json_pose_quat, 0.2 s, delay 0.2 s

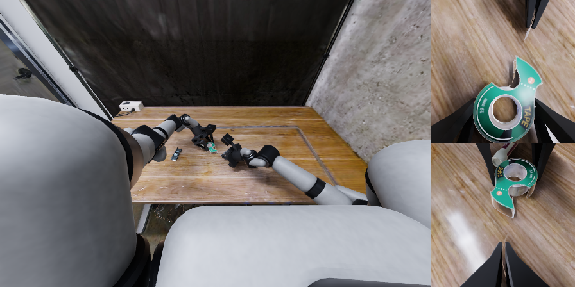R 478 20 23, 46 62 -63, 80 -60 0, 3. L 551 91 20, -31 -57 -76, -88 47 0, 55. Base. Camera 64 60 545, 69 0 -72, 0 -100 0
{"right": {"position": [0.478, 0.020, 0.023], "rotation": [0.192, -0.808, -0.405, -0.383], "gripper": 0.003}, "left": {"position": [0.551, 0.091, 0.020], "rotation": [0.295, 0.483, -0.805, 0.175], "gripper": 0.055}, "base": [0.000, 0.000, 0.000]}

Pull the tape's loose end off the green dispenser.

{"right": {"position": [0.478, 0.017, 0.025], "rotation": [0.189, -0.808, -0.403, -0.385], "gripper": 0.000}, "left": {"gripper": 0.042}}
